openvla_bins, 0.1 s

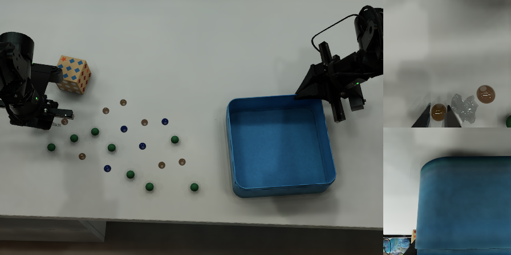R 217 -65 917, -64 35 68, 6 91 -41, 3. L -309 -3 946, 3 42 91, 98 16 -10, 13. Camera 872, -2 -40 -91

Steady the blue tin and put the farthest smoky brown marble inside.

128 128 128 128 128 128 0 128 127 126 128 128 128 0
